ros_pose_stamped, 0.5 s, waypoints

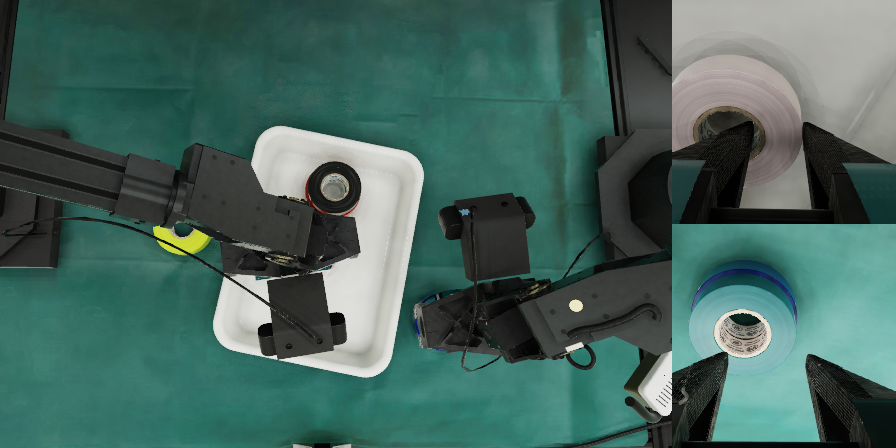R -149 -174 83, 0 1 -100, 15 -99 -1, 42. L -71 39 38, 0 4 -100, -16 99 4, 25. Camera -137 3 676, 16 -3 -99, 1 -100 3
right_pose: {position: {x: -0.1491, y: -0.1741, z: 0.0825}, orientation: {x: -0.997, y: -0.075, z: 0.002, w: 0.004}}
right_gripper: {position: 0.0415}
left_pose: {position: {x: -0.0710, y: 0.0391, z: 0.0380}, orientation: {x: -0.080, y: 0.997, z: 0.018, w: 0.003}}
left_gripper: {position: 0.0253}

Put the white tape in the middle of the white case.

right_pose: {position: {x: -0.1529, y: -0.1841, z: 0.0680}, orientation: {x: -0.997, y: -0.074, z: 0.002, w: -0.001}}
right_gripper: {position: 0.0427}
left_pose: {position: {x: -0.0737, y: 0.0309, z: 0.0361}, orientation: {x: -0.080, y: 0.997, z: 0.003, w: 0.001}}
left_gripper: {position: 0.0101}
